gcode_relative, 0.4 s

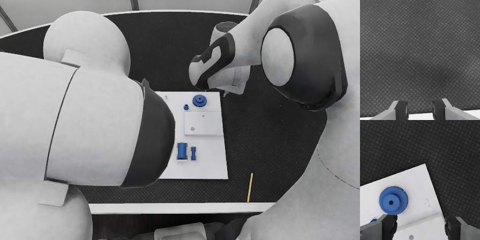R 516 -203 103, -3 0 -100, -49 -87 2, 52. L 488 224 148, 2 14 -99, 99 -17 0, 24. Camera -11 13 809, 51 -8 -86, -14 -99 0

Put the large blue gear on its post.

T1 G91 G1 X12.4 Y31.8 Z-12.9 A0.3 B0.0 C0.1 S54.1
T2 G91 G1 X3.7 Y14.3 Z6.7 A-2.1 B0.6 C-7.6 S23.8
